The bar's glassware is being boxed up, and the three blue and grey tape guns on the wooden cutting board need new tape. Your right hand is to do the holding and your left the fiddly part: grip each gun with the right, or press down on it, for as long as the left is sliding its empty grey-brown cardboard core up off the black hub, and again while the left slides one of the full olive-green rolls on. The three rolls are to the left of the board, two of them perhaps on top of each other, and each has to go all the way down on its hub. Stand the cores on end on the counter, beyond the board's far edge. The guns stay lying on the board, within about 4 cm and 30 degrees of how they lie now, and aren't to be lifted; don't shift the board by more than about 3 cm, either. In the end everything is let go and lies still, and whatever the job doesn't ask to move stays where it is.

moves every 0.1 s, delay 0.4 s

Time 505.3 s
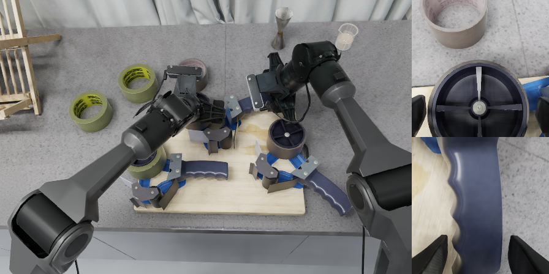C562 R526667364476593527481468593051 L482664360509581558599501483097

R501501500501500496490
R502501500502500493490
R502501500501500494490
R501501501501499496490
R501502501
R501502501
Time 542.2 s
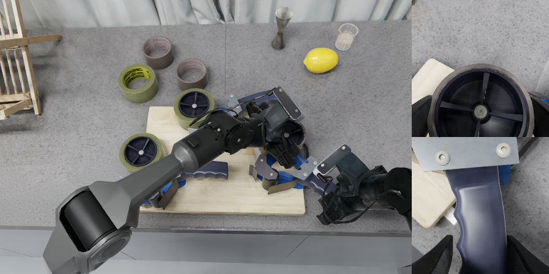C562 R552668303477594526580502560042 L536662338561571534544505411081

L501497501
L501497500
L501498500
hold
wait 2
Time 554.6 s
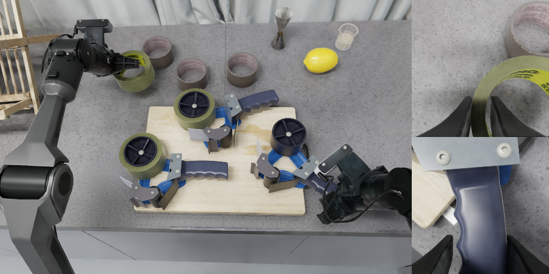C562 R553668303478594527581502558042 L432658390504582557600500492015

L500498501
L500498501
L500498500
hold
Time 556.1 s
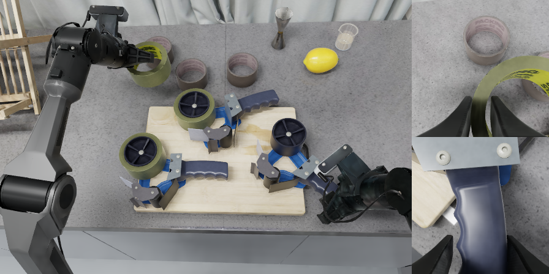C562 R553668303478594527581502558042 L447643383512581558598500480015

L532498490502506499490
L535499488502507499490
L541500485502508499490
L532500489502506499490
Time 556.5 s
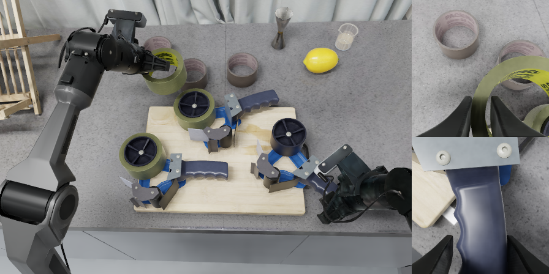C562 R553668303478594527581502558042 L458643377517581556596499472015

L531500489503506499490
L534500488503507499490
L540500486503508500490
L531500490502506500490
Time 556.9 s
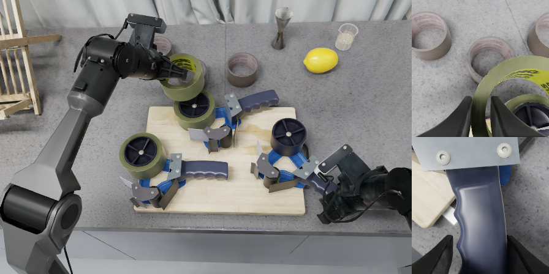C562 R553668303478594527581502558042 L468643372522580555594499465015

L531500490502506499490
L534500489503507499490
L540500487503508499490
L531501489502506500490
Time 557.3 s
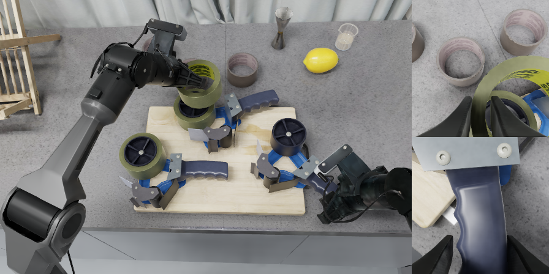C562 R553668303478594527581502558042 L479643368527579555590498457015

L531502489502506500490
L535502490502507500490
L542502488503508499490
L533502492502506499490
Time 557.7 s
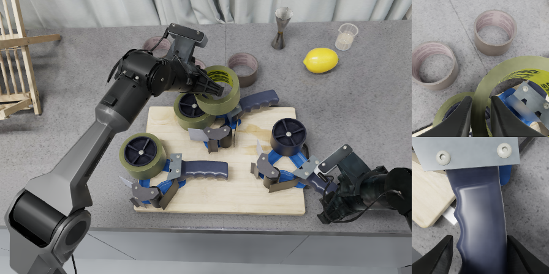C562 R553668303478594527581502558042 L489642363532578554587498451015

L533503491502506499490
L536502491503507500490
L542502488503508500490
L533502491502507500490
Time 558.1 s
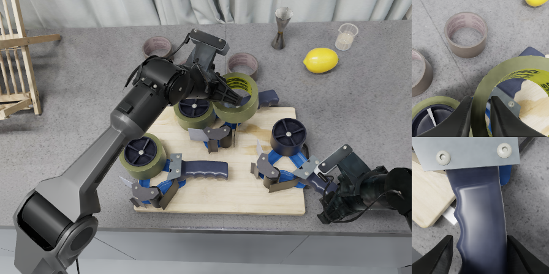C562 R553668303478594527581502558042 L499642358536577552583499444015

L532504490502507499490
L532504490502507500490
L534504489502507500490
L532503489502507500490
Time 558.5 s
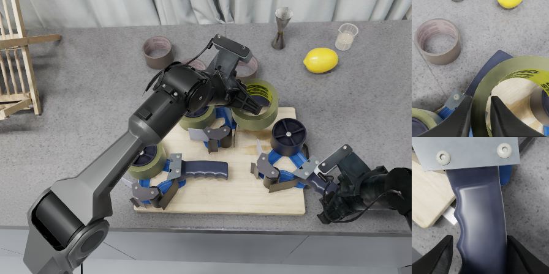C562 R553668303478594527581502558042 L510642353541576550578499438015

L522503493502505500490
L515506495502504500490
L513509497502504500490
L513510497502505500490
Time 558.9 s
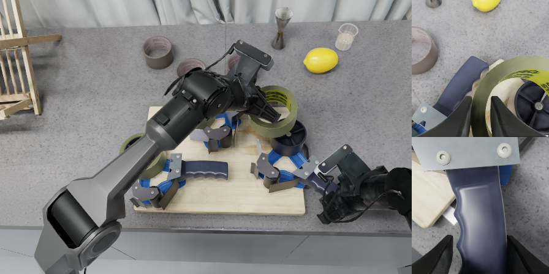C562 R553668303478594527581502558042 L519642350545576548574499433015

L513510497502505500490
L513509497502505500490
L513509497502505499490
L513509497502505499490
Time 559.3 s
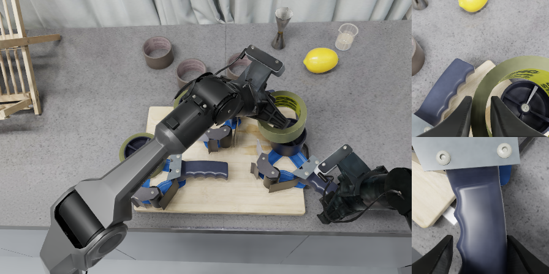C562 R553668303478594527581502558042 L523644348546575547572499430015

L513508497502505499490
L511506497502504499490
L509504497501503499490
L507503498
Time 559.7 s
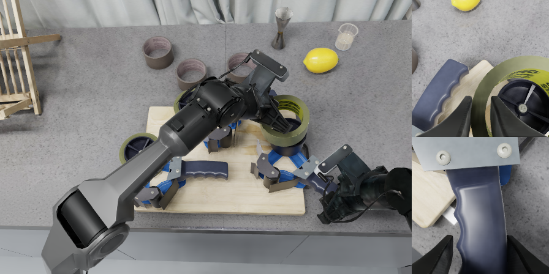C562 R553668303478594527581502558042 L525646347547575546569500428015

L506502499
L506501499
L506502499
L505502499
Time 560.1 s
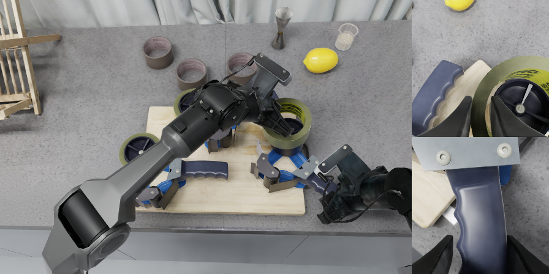C562 R553668303478594527581502558042 L527648346549575545567501426015

L504501499
L502500499
hold
hold
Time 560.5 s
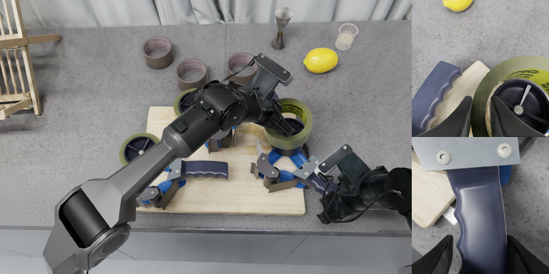C562 R553668303478594527581502558042 L527648346549575545567501425015

hold
L500501498
L501502496
L501504496
L500503498
L499502500
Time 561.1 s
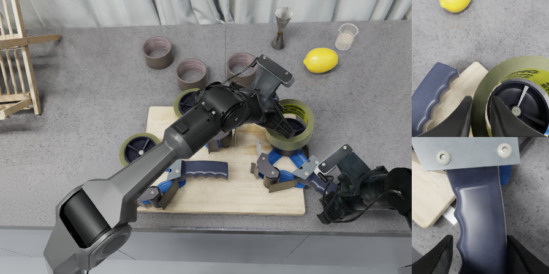C562 R553668303478594527581502558042 L528648346550574544566501425015

L498503500
L498504500
L499506501
L500509502
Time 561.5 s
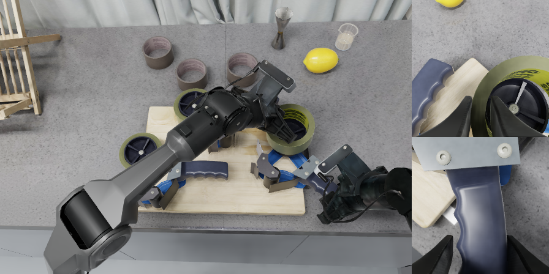C562 R553668303478594527581502558042 L529651345550575544565501424015

L500510502
L500512502498499503490
L501515502497499504490
L501516502497499505490
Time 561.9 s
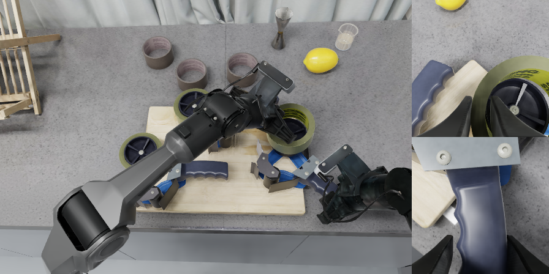C562 R553668303478594526582503558042 L529651345551573545565501424015

L500518502495499506490
L500520501494499507490
L499512500495499506490
L499507500495499505490
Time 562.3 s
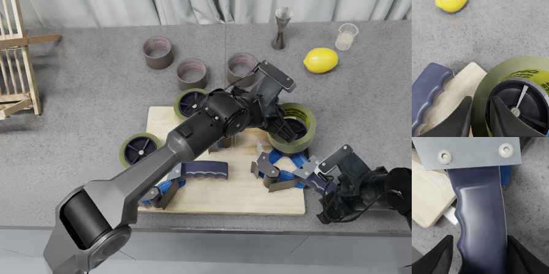C562 R553668303478594526582503558042 L530651346551573545565501424015

L499509500495499505490
L498508499496499504490
L498504499497499503490
L497500498
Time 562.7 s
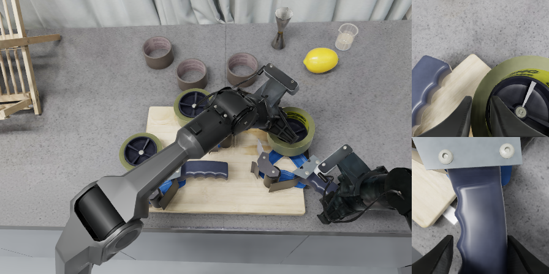C562 R553668303478594527581502558042 L530657347546578541565502424015

L497499498499499501514
L497499498499499501514
L497499498499499501511
L496499498
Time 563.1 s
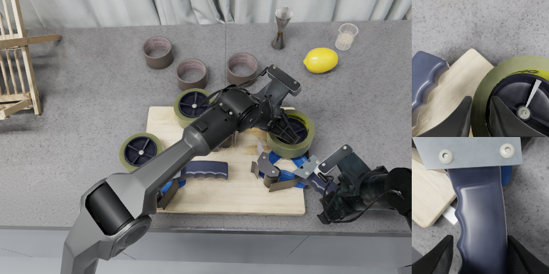C562 R553668303478594527581502558042 L531660347544581539565502424015

L496500499
L496500499
L497499499
L498499499
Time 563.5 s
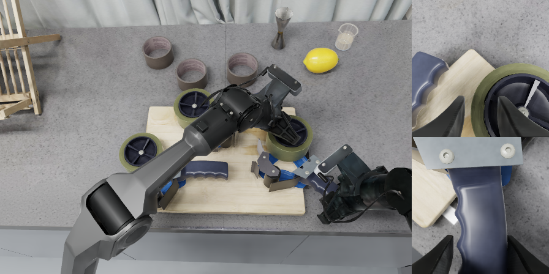C562 R553668303478594527581502558042 L531659347544581539565501424027

hold
hold
hold
hold
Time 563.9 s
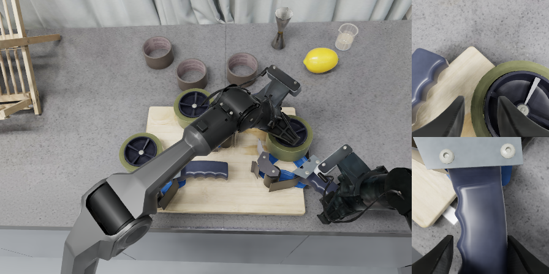C562 R553668303478594527581502558042 L531660346543582538566501425027

hold
R500500500500501500514 L499489500
R500500500500501500513 L499478500
R503488497505501501509 L493467494501500499521
R505475493509500502500 L486465488501500499521
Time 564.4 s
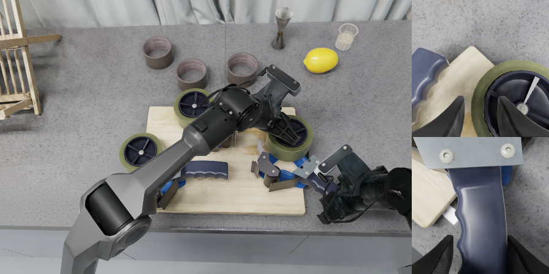C562 R553668303478594527581502558042 L530659346543582538566501425027

R505468492513500503500 L481465483501500499532
R503467491514500505500 L478461481501500499523
R500471494515500506510 L485476487500500500510
R498476497515499506510 L492493494
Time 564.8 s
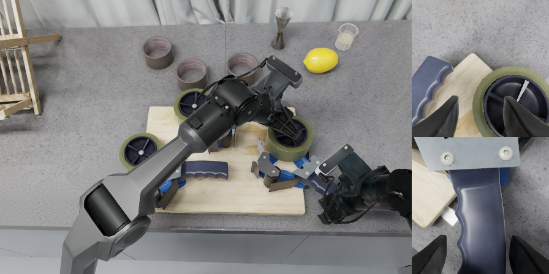C562 R553667303478594528581501558053 L530652346544581539566501425038

R497482499513499505505 L498505500
R497491499508499504500 L501508502
R496494500506500504507 L501507502
R496493501506500504507 L501508502
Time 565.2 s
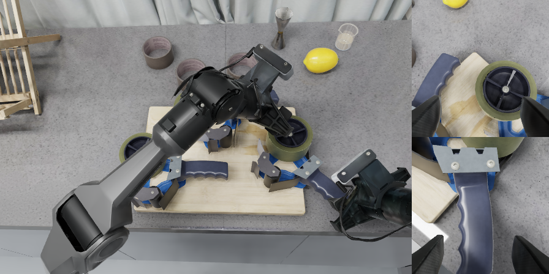C562 R556657301476587544582493557058 L524637340546579541566501425069

R496492501507500505500 L501507502
R497491502508500505500 L501507502
R496491502507500505500 L501506502
R495493502505500505500 L501505502
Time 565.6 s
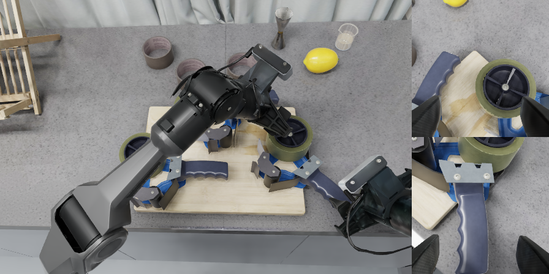C562 R556652301474580554581488557065 L523637340545579541566501425069

R495496501503500505500 L500503501
R495499502501500505500
R495500501500500504500
R495500501499500504500
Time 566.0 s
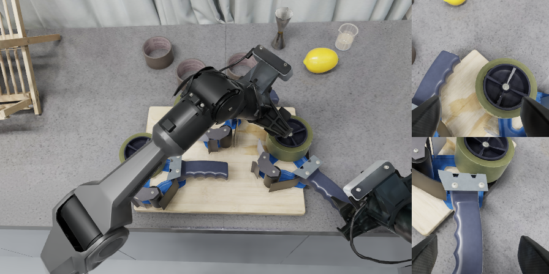C562 R556648301473573563581482556068 L523638340545580540566501425069

R495500502499500504500
R496500501499500504500
R497501501499500503500
R498501501
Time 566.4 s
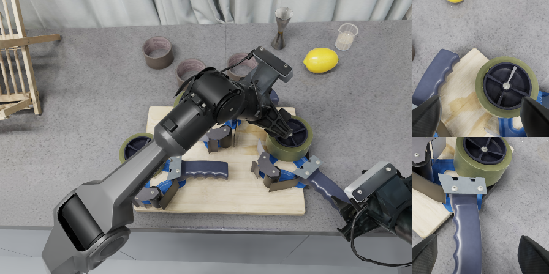C562 R556647301473572564581481555068 L523639340544580540566501425069

hold
hold
hold
hold
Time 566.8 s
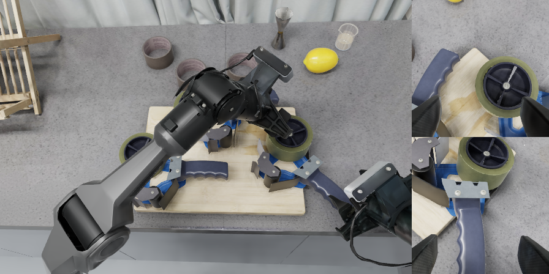C562 R554647301471571564582483555068 L523639340544580540566501425069

hold
hold
hold
hold
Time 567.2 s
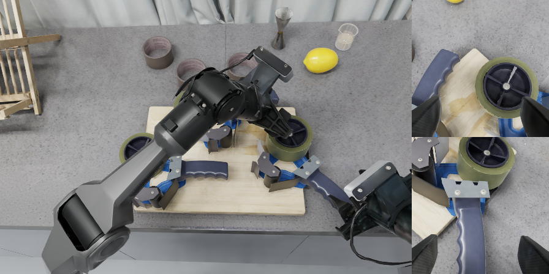C562 R555647301471571564582484555068 L523639340545580540566501425069

hold
hold
hold
hold
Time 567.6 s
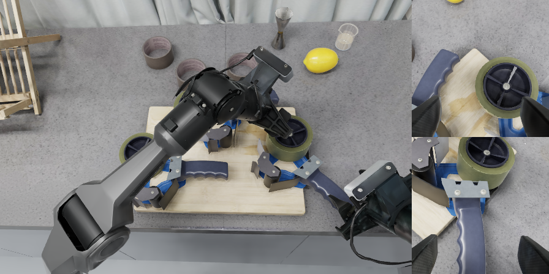C562 R555647301471571564582484555068 L523639340545580540566501425069

hold
hold
hold
hold
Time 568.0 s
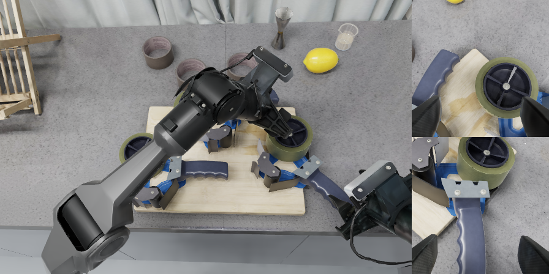C562 R555647301471571564582484555068 L523639340545580540566501425069

done
